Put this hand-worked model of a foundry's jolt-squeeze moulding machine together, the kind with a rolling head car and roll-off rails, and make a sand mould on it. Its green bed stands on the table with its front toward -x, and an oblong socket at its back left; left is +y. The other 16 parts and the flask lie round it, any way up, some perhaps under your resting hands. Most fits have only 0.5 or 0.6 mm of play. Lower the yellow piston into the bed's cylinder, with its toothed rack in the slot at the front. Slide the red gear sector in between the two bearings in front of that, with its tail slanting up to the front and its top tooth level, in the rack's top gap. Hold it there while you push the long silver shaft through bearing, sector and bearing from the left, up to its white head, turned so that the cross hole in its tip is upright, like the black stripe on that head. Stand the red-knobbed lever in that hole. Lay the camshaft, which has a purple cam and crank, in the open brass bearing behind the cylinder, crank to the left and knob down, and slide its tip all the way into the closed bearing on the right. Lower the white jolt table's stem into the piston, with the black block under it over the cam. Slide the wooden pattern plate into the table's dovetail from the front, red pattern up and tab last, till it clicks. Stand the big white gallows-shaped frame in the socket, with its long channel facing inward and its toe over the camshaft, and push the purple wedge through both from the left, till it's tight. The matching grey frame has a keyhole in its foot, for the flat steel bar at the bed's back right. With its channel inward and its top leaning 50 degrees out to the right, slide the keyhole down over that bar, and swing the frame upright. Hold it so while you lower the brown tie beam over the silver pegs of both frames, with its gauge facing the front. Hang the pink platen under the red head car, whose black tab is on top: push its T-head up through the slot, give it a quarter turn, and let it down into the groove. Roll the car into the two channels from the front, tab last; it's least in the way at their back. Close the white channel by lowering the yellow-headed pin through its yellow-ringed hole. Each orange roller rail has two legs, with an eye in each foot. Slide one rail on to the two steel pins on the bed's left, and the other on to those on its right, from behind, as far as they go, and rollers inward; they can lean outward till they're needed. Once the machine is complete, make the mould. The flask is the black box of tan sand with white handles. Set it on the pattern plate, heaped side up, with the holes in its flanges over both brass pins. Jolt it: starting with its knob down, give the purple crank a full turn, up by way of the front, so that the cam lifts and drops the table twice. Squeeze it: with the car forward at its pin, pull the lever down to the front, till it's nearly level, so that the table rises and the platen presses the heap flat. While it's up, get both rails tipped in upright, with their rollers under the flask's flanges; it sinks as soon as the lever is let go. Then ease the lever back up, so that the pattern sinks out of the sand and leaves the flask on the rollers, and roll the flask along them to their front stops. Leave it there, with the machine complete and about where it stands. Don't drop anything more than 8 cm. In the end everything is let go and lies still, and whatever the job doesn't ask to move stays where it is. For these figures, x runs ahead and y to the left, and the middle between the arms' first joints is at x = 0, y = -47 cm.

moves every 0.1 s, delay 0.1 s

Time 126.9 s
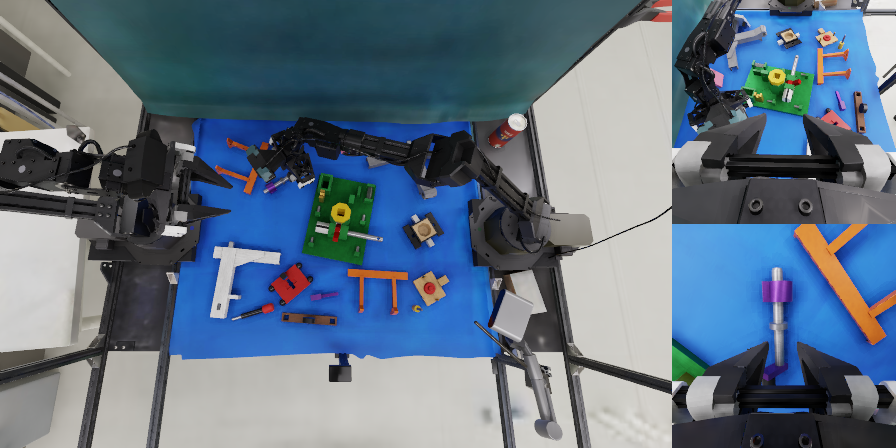C578 R468695327471595491445491583032 L455627288581558501502500400041

R499515495
R499512496
R499512496
R499512495
R500513496
